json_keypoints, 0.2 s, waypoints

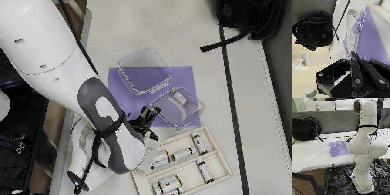R 547 -9 88, 56 76 -34, -20 -28 -94, 3. Camera 525 -445 878, -1 53 -85, 100 2 0
{"arm": {"points": [480.2, -99.8, 129.6, 549.3, -5.9, 98.9, 544.7, -12.3, 77.4]}}

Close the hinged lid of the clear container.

{"arm": {"points": [467.1, -96.4, 145.3, 536.6, -0.8, 122.2, 536.8, -7.6, 103.3]}}
